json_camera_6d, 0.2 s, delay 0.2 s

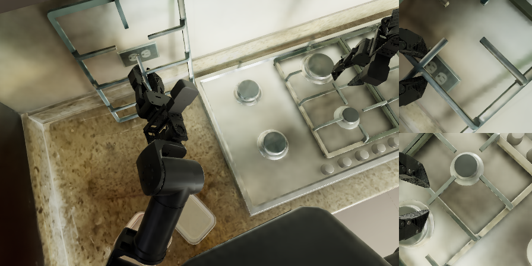R 481 -176 820, 0 32 95, -91 -39 13, 43. L -160 -178 688, -35 -80 49, 71 12 69, 30. Camera 812, 0 -32 -95
{"right": {"position": [0.481, -0.176, 0.820], "rotation": [-0.415, 0.862, -0.292, -0.910, -0.394, 0.130], "gripper": 0.043}, "left": {"position": [-0.160, -0.178, 0.688], "rotation": [0.611, -0.591, -0.527, 0.712, 0.119, 0.692], "gripper": 0.030}}

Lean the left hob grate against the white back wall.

{"right": {"position": [0.481, -0.176, 0.820], "rotation": [-0.415, 0.862, -0.292, -0.910, -0.394, 0.130], "gripper": 0.043}, "left": {"position": [-0.164, -0.183, 0.700], "rotation": [0.608, -0.592, -0.528, 0.714, 0.118, 0.690], "gripper": 0.000}}
